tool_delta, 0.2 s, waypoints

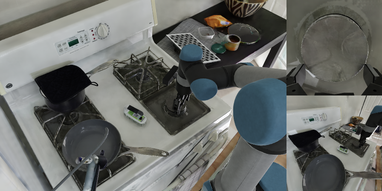R 167 899 710, 0 100 0, 53 0 85, 77. Camera 921, 0 76 65, 100 -1 0

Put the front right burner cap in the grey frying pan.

R502495442500500500490
